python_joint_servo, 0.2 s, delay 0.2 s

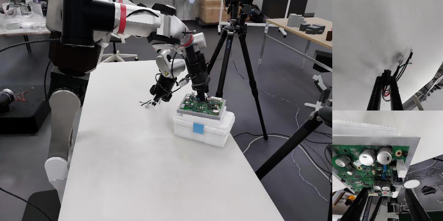R joints -101 -18 98 -53 103 -63 7, 472 -15 187, 29 -15 -95, 47 88 0, 76. L joints -75 30 -100 -58 -98 -70 -25, 282 228 41, -29 32 -90, -83 38 41, 13. Camera 124 -1061 749, 14 85 -51, 99 -16 0
right.servo_j([-1.755, -0.308, 1.715, -0.929, 1.803, -1.097, 0.121])
right.gripper.move(0.076)
left.servo_j([-1.308, 0.528, -1.737, -1.020, -1.716, -1.214, -0.431])
left.gripper.move(0.013)

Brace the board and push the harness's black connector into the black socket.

right.servo_j([-1.742, -0.295, 1.719, -0.905, 1.805, -1.089, 0.114])
right.gripper.move(0.077)
left.servo_j([-1.298, 0.512, -1.735, -0.986, -1.715, -1.202, -0.414])
left.gripper.move(0.000)
